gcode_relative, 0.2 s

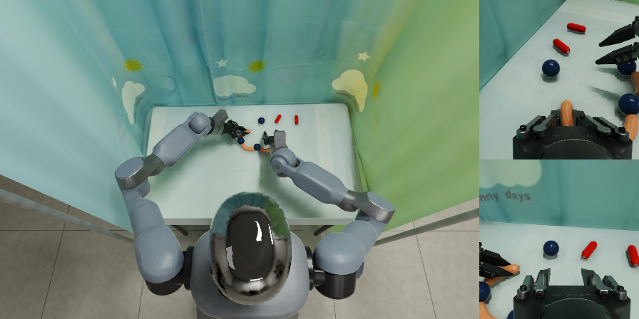R 617 -110 56, 78 9 -62, 11 -99 0, 47. L 639 1 15, 27 -66 -70, -92 -38 0, 19. Camera -33 7 1215, 40 2 -92, 1 -100 -2

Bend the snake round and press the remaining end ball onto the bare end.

T1 G91 G1 X-19.8 Y-8.4 Z1.6 A-0.3 B0.8 C-6.9 S48.4
T2 G91 G1 X0.0 Y0.0 Z0.0 A0.0 B0.0 C0.0 S0.0
